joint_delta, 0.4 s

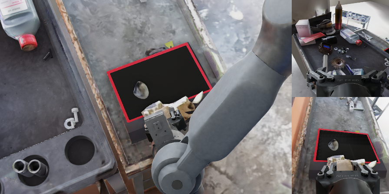R joints -161 -81 71 122 122 32 80, 349 -66 -91, 61 -7 -79, 17 -96 21, 39. L joints 143 -53 -112 -121 -53 35 52, 291 455 174, 73 -33 -59, -38 -92 5, 102. Camera 79 25 865, 31 -6 -95, -18 -98 0

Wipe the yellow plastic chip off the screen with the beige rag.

R494481502497504513511461
